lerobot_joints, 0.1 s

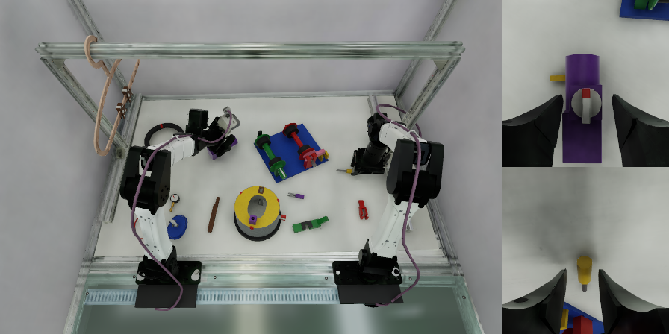R joints -10 115 77 -52 4 92, 365 -344 23, 0 -7 -100, -98 20 -1, 36. L joints -13 113 72 -2 25 36, 476 141 65, 54 -56 -64, -80 -56 -19, 54. Camera -167 16 969, 51 3 -86, -1 -100 -4
{"right_j1.pos": -9.5, "right_j2.pos": 114.5, "right_j3.pos": 77.3, "right_j4.pos": -52.0, "right_j5.pos": 4.4, "right_j6.pos": 91.9, "right_grip.pos": 40, "left_j1.pos": -12.6, "left_j2.pos": 113.0, "left_j3.pos": 71.7, "left_j4.pos": -2.1, "left_j5.pos": 24.8, "left_j6.pos": 35.8, "left_grip.pos": 59}

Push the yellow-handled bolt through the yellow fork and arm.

{"right_j1.pos": -9.4, "right_j2.pos": 114.7, "right_j3.pos": 77.0, "right_j4.pos": -52.2, "right_j5.pos": 5.0, "right_j6.pos": 91.8, "right_grip.pos": 40, "left_j1.pos": -12.5, "left_j2.pos": 113.5, "left_j3.pos": 72.0, "left_j4.pos": -1.7, "left_j5.pos": 24.9, "left_j6.pos": 35.9, "left_grip.pos": 60}
